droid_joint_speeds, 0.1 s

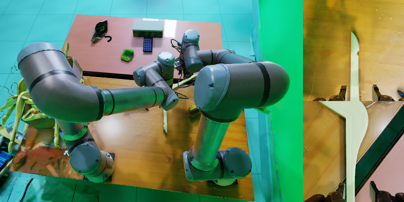R joints 94 -72 111 -129 -90 62, 528 -137 71, 1 0 -100, 84 54 0, 41. L joints 35 -78 117 -120 -103 -55, 320 -23 78, -26 -1 -97, -2 100 0, 42. Camera -133 18 987, 47 3 -88, 2 -100 -2

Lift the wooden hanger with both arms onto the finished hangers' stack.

[0.00, 0.00, 0.00, 0.00, 0.00, 0.00, 0.53, 0.00, 0.00, 0.00, 0.00, 0.00, 0.00, 0.53]
